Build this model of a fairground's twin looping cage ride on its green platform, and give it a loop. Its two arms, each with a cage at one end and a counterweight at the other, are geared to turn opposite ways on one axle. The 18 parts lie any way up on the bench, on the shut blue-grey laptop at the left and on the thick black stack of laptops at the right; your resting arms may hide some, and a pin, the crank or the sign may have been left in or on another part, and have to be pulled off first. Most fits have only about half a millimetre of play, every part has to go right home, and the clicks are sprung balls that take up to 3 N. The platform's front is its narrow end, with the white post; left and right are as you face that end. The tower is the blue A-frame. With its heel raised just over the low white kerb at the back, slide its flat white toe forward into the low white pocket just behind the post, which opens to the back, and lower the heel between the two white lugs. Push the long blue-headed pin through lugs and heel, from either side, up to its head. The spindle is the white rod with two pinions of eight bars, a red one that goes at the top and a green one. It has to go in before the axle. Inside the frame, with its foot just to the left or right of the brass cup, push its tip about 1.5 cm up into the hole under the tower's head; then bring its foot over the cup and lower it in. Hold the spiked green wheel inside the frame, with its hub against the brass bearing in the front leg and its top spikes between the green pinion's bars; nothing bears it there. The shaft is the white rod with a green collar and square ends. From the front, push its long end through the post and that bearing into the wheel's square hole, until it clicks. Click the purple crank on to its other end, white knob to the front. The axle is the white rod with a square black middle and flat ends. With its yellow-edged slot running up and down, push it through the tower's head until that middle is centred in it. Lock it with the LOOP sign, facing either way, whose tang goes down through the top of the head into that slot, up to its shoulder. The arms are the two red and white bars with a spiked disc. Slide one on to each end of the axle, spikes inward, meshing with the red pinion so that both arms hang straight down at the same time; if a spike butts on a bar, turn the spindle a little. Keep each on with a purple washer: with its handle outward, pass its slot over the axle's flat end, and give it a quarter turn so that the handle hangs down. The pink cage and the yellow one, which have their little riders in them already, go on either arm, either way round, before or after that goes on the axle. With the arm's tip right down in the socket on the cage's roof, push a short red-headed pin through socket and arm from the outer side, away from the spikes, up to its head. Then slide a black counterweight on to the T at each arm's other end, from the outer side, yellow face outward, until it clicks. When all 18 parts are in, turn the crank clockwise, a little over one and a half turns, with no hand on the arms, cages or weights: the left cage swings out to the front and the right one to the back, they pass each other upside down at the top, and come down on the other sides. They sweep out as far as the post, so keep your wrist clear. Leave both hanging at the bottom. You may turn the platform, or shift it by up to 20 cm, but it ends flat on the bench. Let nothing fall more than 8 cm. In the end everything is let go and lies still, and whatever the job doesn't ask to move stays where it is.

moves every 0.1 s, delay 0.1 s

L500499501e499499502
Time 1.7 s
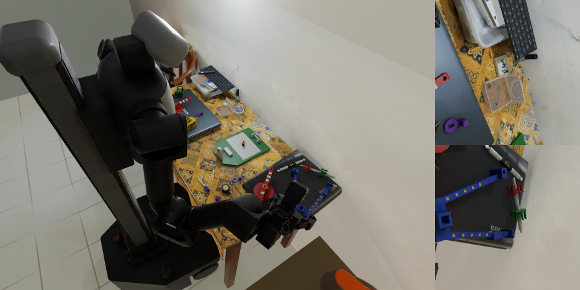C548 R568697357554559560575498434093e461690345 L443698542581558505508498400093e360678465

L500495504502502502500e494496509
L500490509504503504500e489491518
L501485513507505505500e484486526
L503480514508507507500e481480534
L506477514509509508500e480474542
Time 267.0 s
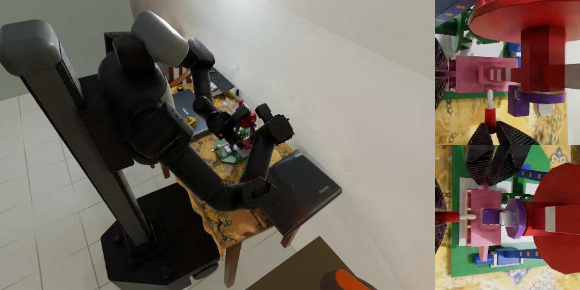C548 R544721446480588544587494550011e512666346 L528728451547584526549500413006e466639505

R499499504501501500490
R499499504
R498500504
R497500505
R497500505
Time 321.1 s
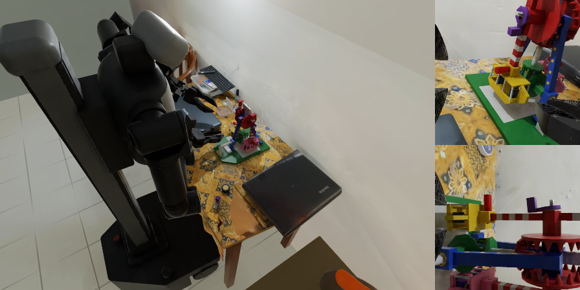C548 R503723469582530548551500414024e464691353 L489717513584549477447584487029e379620536

L437522590523505515500e508451501
L445511580522507514500e514456501
L458504560517508511500e517466501
L476500535510506507500e513480501
L490500514504502504500e506492500
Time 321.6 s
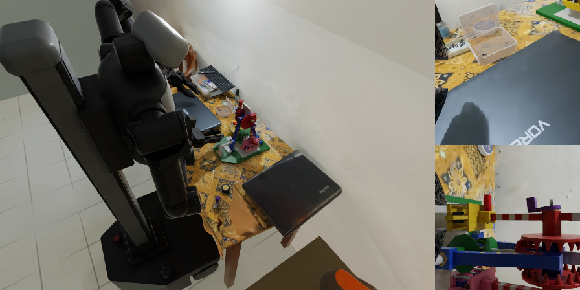C548 R503723469582530548551500414024e464691353 L465722548570570488432571518029e382603536

L498500502
hold
hold
hold
L498501502501502501500e501500500
L491504510504506504500e506497501
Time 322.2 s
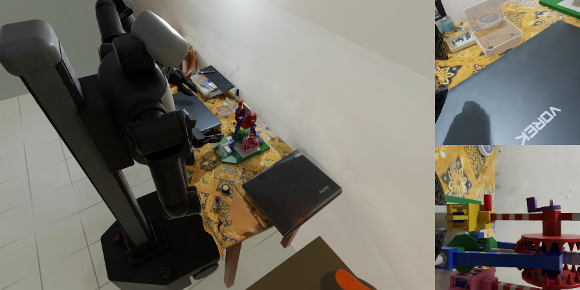C548 R503723469582530548551500414024e464691353 L464723548569572488431570520029e384600536

L481508522509510508500e513494502
L473510532512515513500e521491503
L468512538514519517500e528491504
L467512545515522519500e534494505
L467511546515523521500e538498505
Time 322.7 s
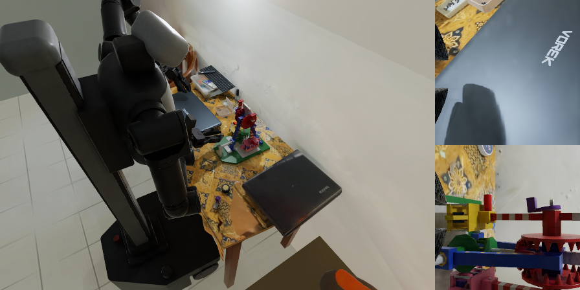C548 R503723469582530548551500414024e464691353 L449728563545588487428544553029e394598538

L472509546514523522500e540503504
L478508543512522521500e540508503
L484507539511519519500e537512502
L489507532509516516500e531513501
L495505524506512512500e524512500
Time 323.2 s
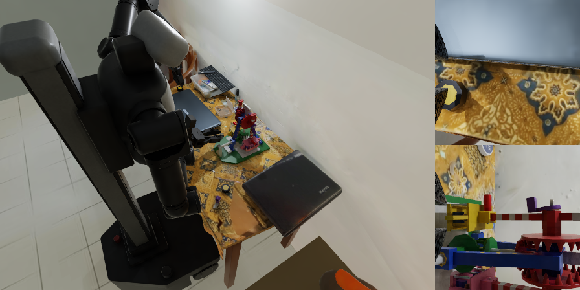C548 R503723469582530548551500414024e464691353 L437732583507600497444506583029e411600539

L498504514504507507500e515509500
L500502505502503503500e506503500
hold
hold
hold
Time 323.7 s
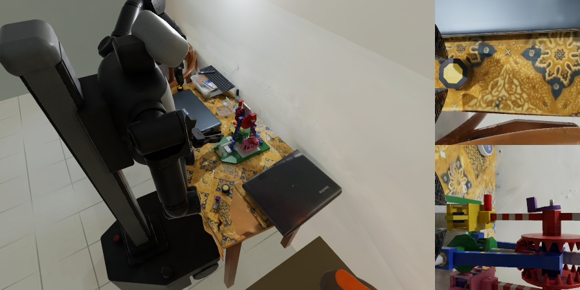C548 R503723469582530548551500414024e464691353 L437733587501600500449500586029e416603539

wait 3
L500501499500501500524
L499502498501502501524
L500504498501501501518
L501505498500500500507
L501506499
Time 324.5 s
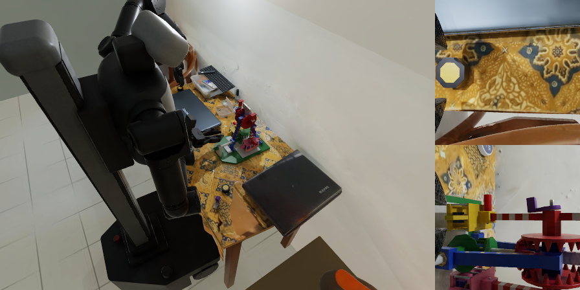C548 R503723469582530548551500414024e464691353 L436734586499600501451499587052e416603539

L500506500
L500506500
L500505500
L501505499
L501505499
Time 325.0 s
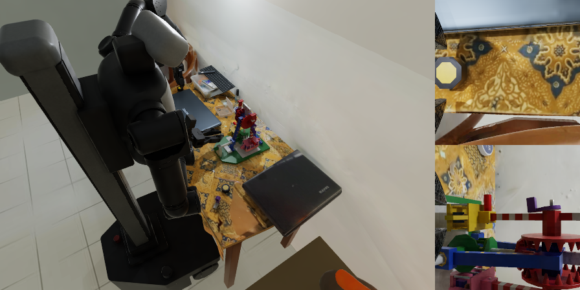C548 R503723469582530548551500414024e464691353 L436736586499600501451498587052e417605539

L500504500
L500504500
L501504500
L501505499
L500504500
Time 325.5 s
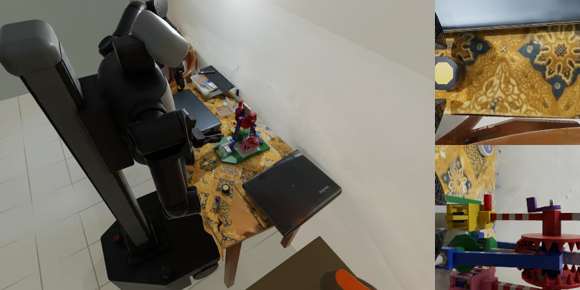C548 R503723469582530548551500414024e464691353 L436739586499600501451498587052e418607540

L500504500
L501504500
L501504499
L501503500
hold
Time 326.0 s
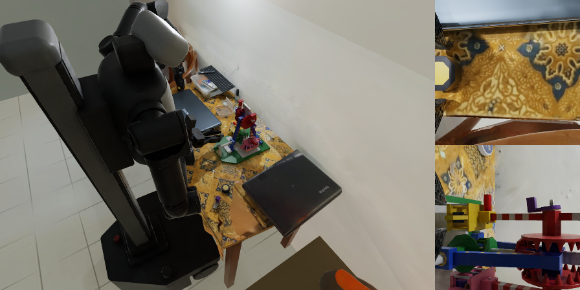C548 R503723469582530548551500414024e464691353 L436740586499600501451498587052e418608540

hold
hold
hold
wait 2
L500500499500500500460
L500500500500500500460
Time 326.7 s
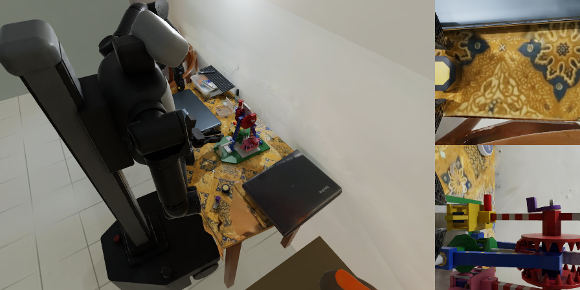C548 R503723469582530548551500414024e464691353 L436741586500600501450499587048e418609540

L500500500500500500460
L500500500500500500464
L500500500500500500464
L500500500500500500464
L500476500
L500452500
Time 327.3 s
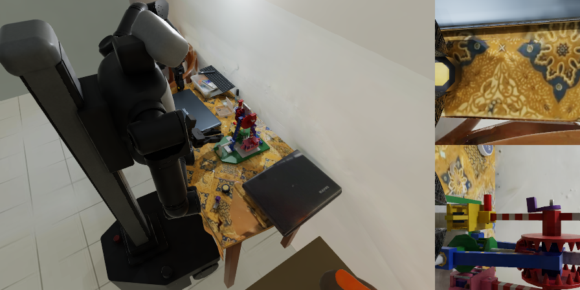C548 R503723469582530548551500414024e464691353 L436738585499600500451499587037e417605539

L503439503
L502439502
L502463501
L501487502
L498500499
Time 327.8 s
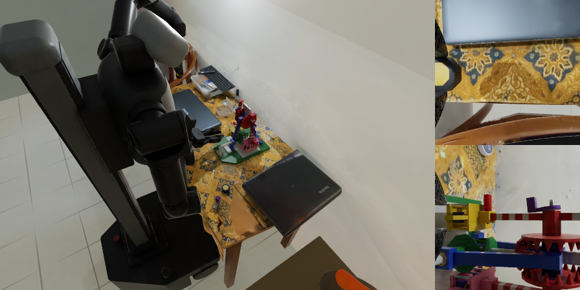C548 R503723469582530548551500414024e464691352 L437717586500600501451499587037e412592536

hold
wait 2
R508501492499501499500e499499493
R529501470497501495500e499495472
R551498444494500490500e499487447
R563491427490498485500e500477432
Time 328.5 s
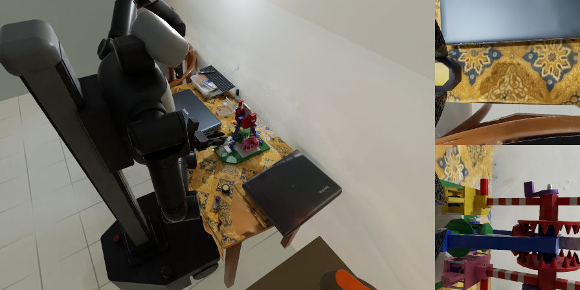C548 R514722458584525548551493414024e465688342 L437717586500600501451499587037e412591536

R558481427488495483500e502469432
R545475440489494484500e503468443
R526480464492495489500e503477465
R509491486497498496500e501490486
R501498497
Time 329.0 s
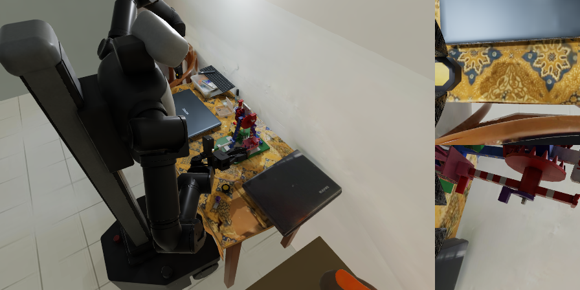C548 R532714434584514552553469421024e466677319 L437717586500600501451499587037e412592536

hold
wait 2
R498498498500498500500e499496495
R493491491501494501500e498486482
R486479484502489501500e497472468
R475467484502484500500e498459459
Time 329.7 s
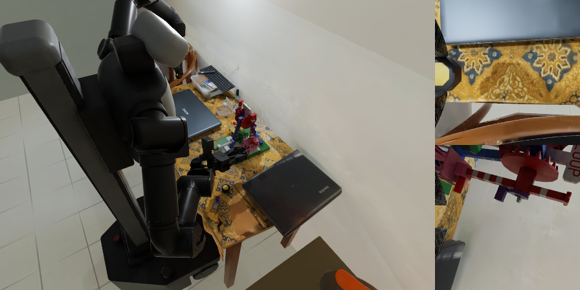C548 R529709431579514560561471426024e466670312 L437717586500600501450499587037e412591536

R462456492502478499500e503451459
R449449502503474499500e509447464
R442449508504473500500e514451473
R445458510504476501500e515461482
R462473507502485500500e511476491
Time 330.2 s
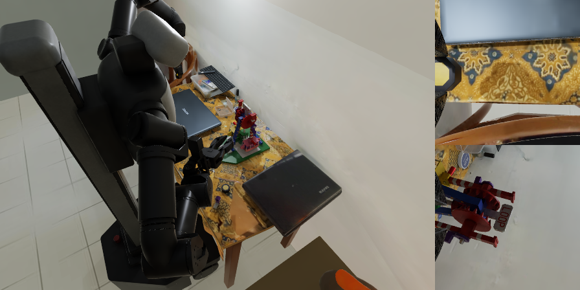C548 R504685433546508588587475457024e469650297 L437717586500600501450499587037e412591536

R485490503500494500500e505490497
R496498501
hold
hold
hold
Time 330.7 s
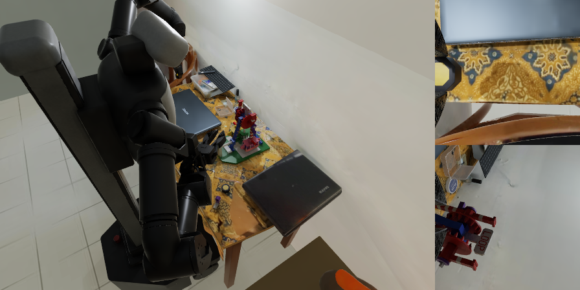C548 R500683434541508591589475462024e471645295 L437717586500600501450499587037e411592537

hold
L503505491498498498490e494502501
L513517466493493492490e480506503
L531528431486487485490e463514505
L552527398479483479490e451524505
L574512373474481476490e446535503
L586487361470483477490e451545500
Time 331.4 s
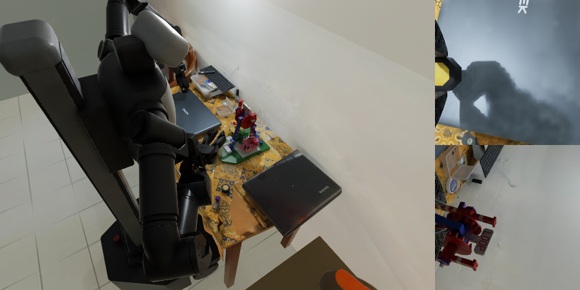C548 R500683434541508591589475462024e471645295 L455727549528594479435534568037e396601538

L555483413481492486490e473530500
L552468419482496488490e481532498
L559452405478495488490e481541497
L555440396475499486490e484542496
L532456439485500491490e492527497
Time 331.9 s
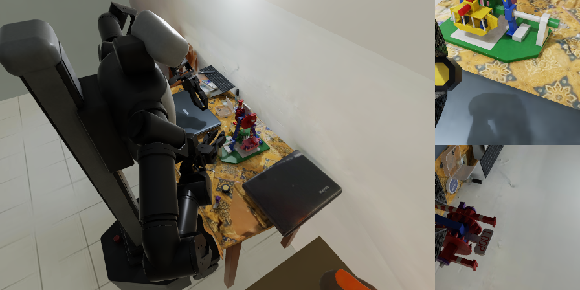C548 R500683434541508591589475462024e471645295 L485709498551570450441571538037e382617537

L513481476494500496490e498510499
L503496496
hold
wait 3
L503499502e500501500
L510498506500496500490e500504500
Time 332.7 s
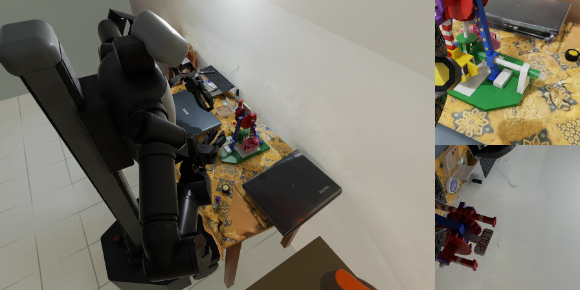C548 R500683434541508591589475462024e471645295 L488704493553565446443575535037e381624537

L519495512500492499490e499506499
L526491518499488499490e499510498
L532489523497485499490e498515498
L535488528496482499490e499519497
L535487534495479501490e500521496
